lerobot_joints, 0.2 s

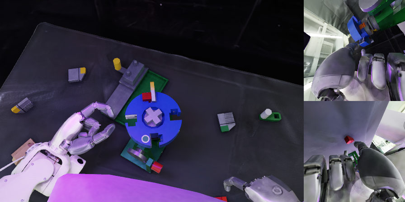R joints 94 -83 -45 113 -104 -15 12, 269 -199 49, -15 49 -86, -95 -30 0, 36, tips -47 -71 200, -43 -113 200, -21 -75 99, -2 -79 92, 15 -87 82. L joints -12 -46 70 108 -72 -17 27, 366 149 189, 34 -94 5, 94 34 -4, 19, tips -43 83 195, -42 109 196, -20 75 102, 0 77 96, 19 83 84. Camera 187 3 796, 38 9 -92, 24 -97 0
{"right_j1.pos": 94.0, "right_j2.pos": -83.3, "right_j3.pos": -44.6, "right_j4.pos": 113.3, "right_j5.pos": -104.4, "right_j6.pos": -14.9, "right_j7.pos": 12.2, "right_grip.pos": 38, "right_thumb_x.pos": -46.6, "right_thumb_y.pos": -70.6, "right_thumb_z.pos": 200.3, "right_index_x.pos": -42.6, "right_index_y.pos": -113.5, "right_index_z.pos": 200.2, "right_middle_x.pos": -21.0, "right_middle_y.pos": -75.3, "right_middle_z.pos": 98.9, "right_ring_x.pos": -2.2, "right_ring_y.pos": -78.8, "right_ring_z.pos": 92.5, "right_little_x.pos": 14.8, "right_little_y.pos": -87.0, "right_little_z.pos": 81.6, "left_j1.pos": -11.9, "left_j2.pos": -46.0, "left_j3.pos": 70.1, "left_j4.pos": 108.1, "left_j5.pos": -71.6, "left_j6.pos": -16.9, "left_j7.pos": 27.1, "left_grip.pos": 19, "left_thumb_x.pos": -43.5, "left_thumb_y.pos": 83.1, "left_thumb_z.pos": 195.0, "left_index_x.pos": -42.2, "left_index_y.pos": 109.3, "left_index_z.pos": 195.6, "left_middle_x.pos": -19.7, "left_middle_y.pos": 74.7, "left_middle_z.pos": 102.0, "left_ring_x.pos": 0.4, "left_ring_y.pos": 76.5, "left_ring_z.pos": 95.6, "left_little_x.pos": 18.7, "left_little_y.pos": 83.1, "left_little_z.pos": 84.4}

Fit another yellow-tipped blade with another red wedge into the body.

{"right_j1.pos": 88.3, "right_j2.pos": -83.3, "right_j3.pos": -38.9, "right_j4.pos": 113.0, "right_j5.pos": -105.2, "right_j6.pos": -14.7, "right_j7.pos": 12.0, "right_grip.pos": 40, "right_thumb_x.pos": -46.5, "right_thumb_y.pos": -70.8, "right_thumb_z.pos": 200.3, "right_index_x.pos": -42.5, "right_index_y.pos": -113.1, "right_index_z.pos": 200.1, "right_middle_x.pos": -21.0, "right_middle_y.pos": -75.3, "right_middle_z.pos": 98.9, "right_ring_x.pos": -2.2, "right_ring_y.pos": -78.8, "right_ring_z.pos": 92.5, "right_little_x.pos": 14.7, "right_little_y.pos": -87.1, "right_little_z.pos": 81.6, "left_j1.pos": -11.9, "left_j2.pos": -46.0, "left_j3.pos": 70.1, "left_j4.pos": 108.1, "left_j5.pos": -71.6, "left_j6.pos": -16.9, "left_j7.pos": 27.1, "left_grip.pos": 22, "left_thumb_x.pos": -43.2, "left_thumb_y.pos": 83.7, "left_thumb_z.pos": 194.7, "left_index_x.pos": -41.8, "left_index_y.pos": 108.4, "left_index_z.pos": 195.2, "left_middle_x.pos": -19.8, "left_middle_y.pos": 74.8, "left_middle_z.pos": 101.9, "left_ring_x.pos": 0.3, "left_ring_y.pos": 76.7, "left_ring_z.pos": 95.5, "left_little_x.pos": 18.7, "left_little_y.pos": 83.1, "left_little_z.pos": 84.4}
